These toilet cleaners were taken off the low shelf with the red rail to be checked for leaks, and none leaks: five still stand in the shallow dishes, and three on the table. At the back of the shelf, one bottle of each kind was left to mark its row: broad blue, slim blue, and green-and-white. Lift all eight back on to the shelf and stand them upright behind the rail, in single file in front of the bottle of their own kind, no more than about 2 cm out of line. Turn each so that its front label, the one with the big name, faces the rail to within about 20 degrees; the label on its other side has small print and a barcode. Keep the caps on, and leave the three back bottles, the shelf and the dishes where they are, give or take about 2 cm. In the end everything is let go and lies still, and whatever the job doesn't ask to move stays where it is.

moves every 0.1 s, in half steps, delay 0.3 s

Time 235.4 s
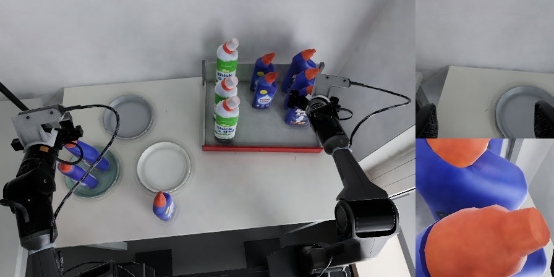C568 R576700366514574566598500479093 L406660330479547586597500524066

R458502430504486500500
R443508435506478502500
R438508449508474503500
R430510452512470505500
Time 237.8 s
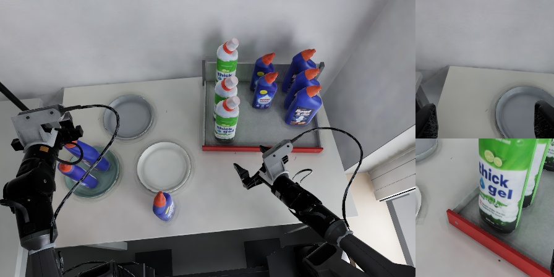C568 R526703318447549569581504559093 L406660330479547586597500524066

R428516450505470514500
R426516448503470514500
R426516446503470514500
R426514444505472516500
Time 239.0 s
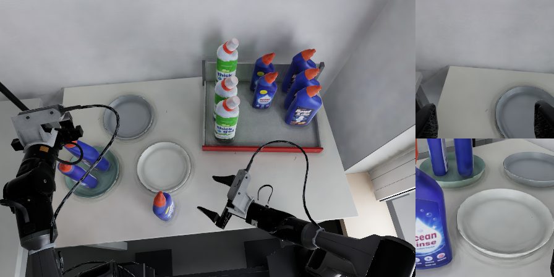C568 R495707293415533540544504590093 L406660330479547586597500524066

R471494484505494512500
R471492484505494512500
R471492484505494514500
R475492486505496512500
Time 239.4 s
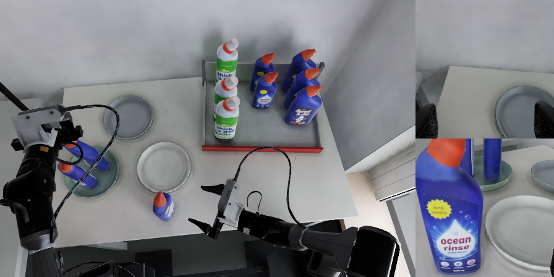C568 R489710286411530534536503593093 L406660330479547586597500524066

R477490488505498512500
R479490490505498512500
R481490492505498512500
R481490490505498512500
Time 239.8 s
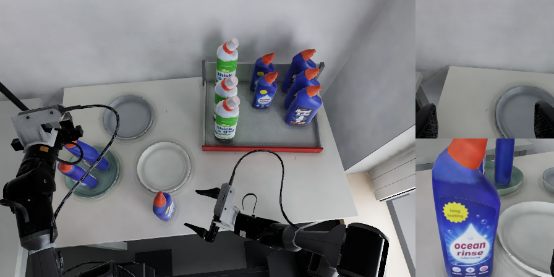C568 R486711283409527531532501595093 L406660330479547586597500524066

R483488493503498510500
R488488497503500510500
R492488501501502510500
R494488502501502510500
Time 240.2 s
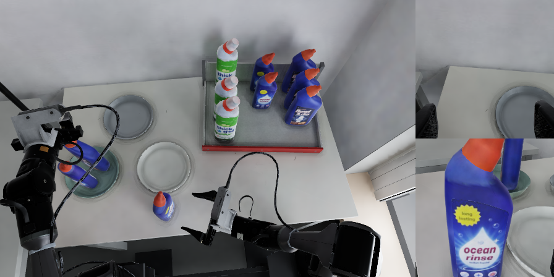C568 R483711281408525529530500595093 L406660330479547586597500524066

R494488502501502510500
R494488502501502510500
R496490502501500508500
R498492502
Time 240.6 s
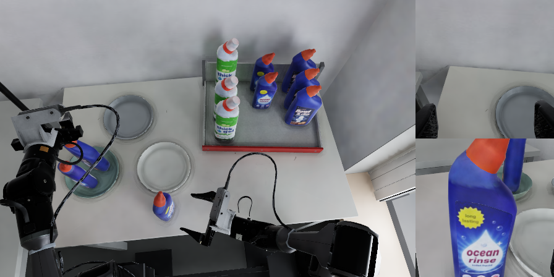C568 R483711281407524529530500595093 L406660330479547586597500524066

R498496500
hold
hold
hold
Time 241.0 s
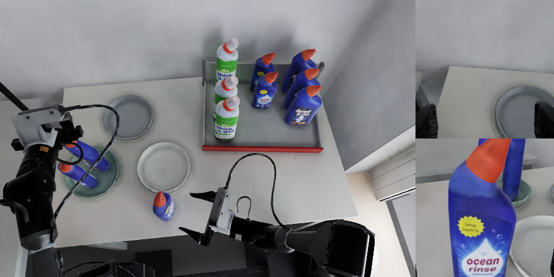C568 R482710281407521530530500595093 L406660330479547586597500524066

hold
R484504505
R469510510
R449518516
R442522519
R453516514
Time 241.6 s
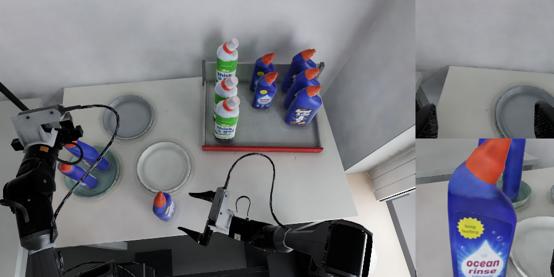C568 R481710282407521530530500595093 L406660330479547586597500524066

R459512513
R465506511
R467504511
R471502508
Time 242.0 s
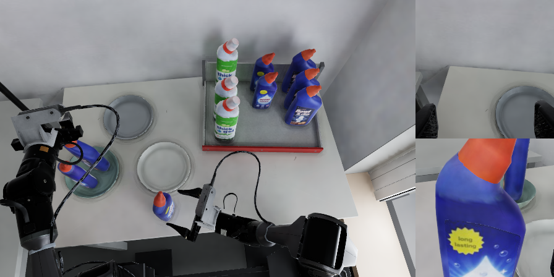C568 R473714285407521530530500595093 L406660330479547586597500524066

R477500506
R482498505
R486498505
R486498505
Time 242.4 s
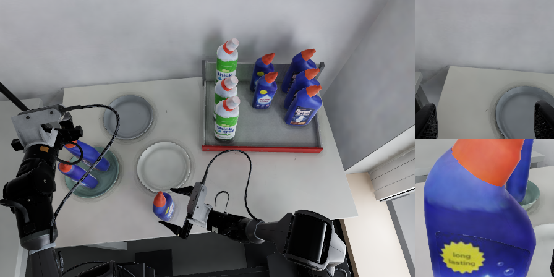C568 R467716286407521529530500595093 L406660330479547586597500524066

R486498505
R486496505
R492496501
R496494500
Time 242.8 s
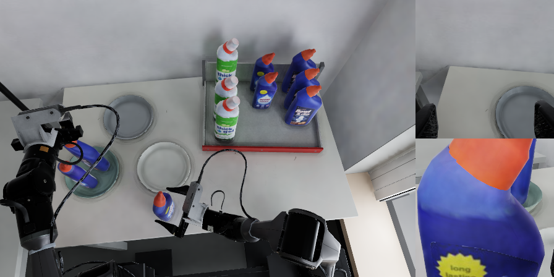C568 R464717287407521529530500595093 L406660330479547586597500524066

R500492500
R500492500
R500492500
R500490500
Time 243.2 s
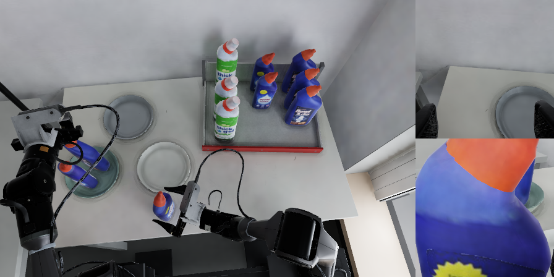C568 R462718288407521529530500595093 L406660330479547586597500524066

R502490500
R502490500
R500490500
R500494500
R500496500
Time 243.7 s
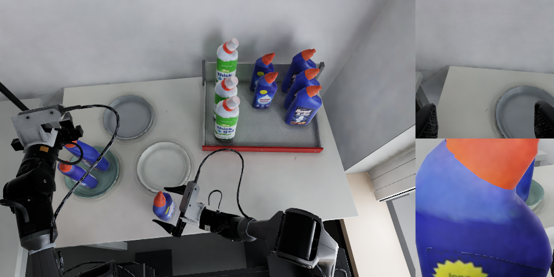C568 R462718288407522529530501595093 L406660330479547586597500524066

hold
hold
hold
hold
